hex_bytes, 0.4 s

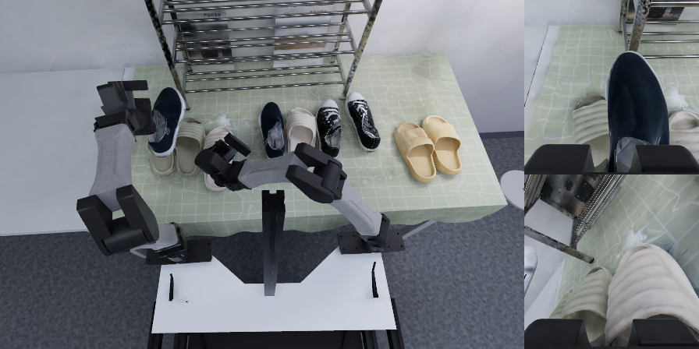R -205 826 508, -28 37 89, 64 76 -11, 9. L -350 700 524, -2 68 73, 100 -1 3, 7. Camera 879, -1 89 45, 100 1 0

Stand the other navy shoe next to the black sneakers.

80180D8037FB7F880273D800800800800800800FFF
